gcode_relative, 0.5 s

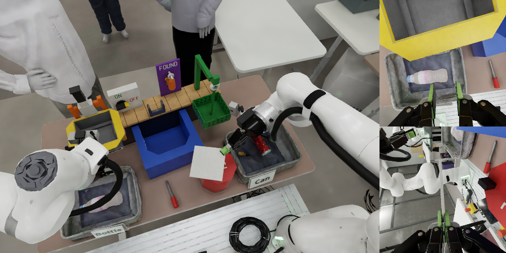R 324 -163 268, -33 90 -28, 6 -27 -96, 6. L 362 254 282, 31 -3 -95, -7 -100 0, 32. Camera 53 45 988, 48 -15 -86, -29 -96 0

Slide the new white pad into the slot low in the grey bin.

T1 G91 G1 X26.1 Y105.9 Z-8.2 A-4.4 B29.6 C-16.3 S0.0
